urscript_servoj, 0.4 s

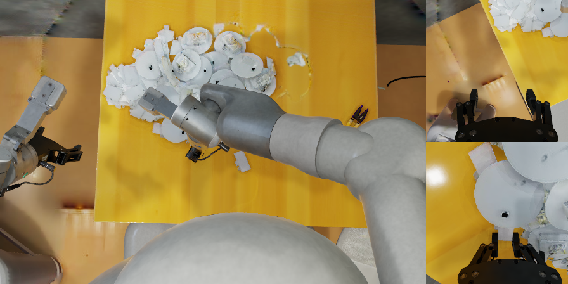R joints 56 -5 -112 -53 94 55 -20, 330 49 11, 1 0 -100, 84 -55 1, 20. L joints 29 49 -7 -123 -33 65 -13, 302 315 173, 36 -15 -92, -40 -91 -1, 69. Camera 124 22 1261, 17 1 -99, 4 -100 0
servoj([0.9772, -0.0838, -1.9534, -0.9208, 1.6375, 0.9574, -0.3430]) # right
rq_move(182) # right
servoj([0.5080, 0.8596, -0.1217, -2.1475, -0.5729, 1.1413, -0.2339]) # left
rq_move(0) # left

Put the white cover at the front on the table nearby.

servoj([0.9601, -0.0223, -1.9045, -1.0808, 1.7375, 0.9653, -0.5296]) # right
rq_move(205) # right
